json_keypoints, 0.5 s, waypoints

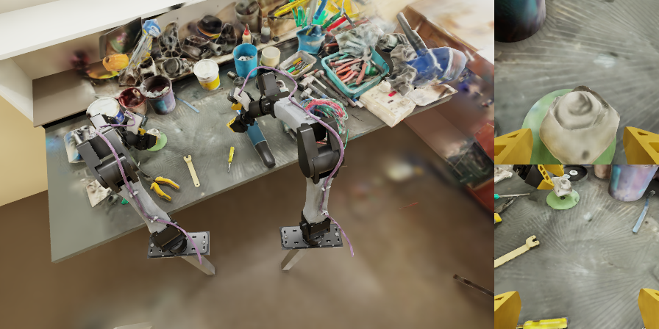R 415 22 182, 19 84 -51, 97 -23 -2, 78. L 436 370 69, 62 -45 -64, -55 -84 7, 58. Camera -197 -13 925, 48 -1 -88, -6 -100 -2
{"right": {"points": [392.8, -78.5, 243.4, 367.5, 33.6, 183.4, 462.6, 11.1, 181.1]}, "left": {"points": [361.7, 424.3, 146.1, 414.8, 337.1, 72.0, 457.5, 402.5, 66.9]}}

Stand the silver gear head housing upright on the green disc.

{"right": {"points": [392.8, -78.5, 243.4, 367.0, 33.7, 183.4, 463.2, 11.0, 181.1]}, "left": {"points": [365.5, 427.1, 138.7, 433.3, 359.9, 63.7, 453.2, 391.0, 62.9]}}
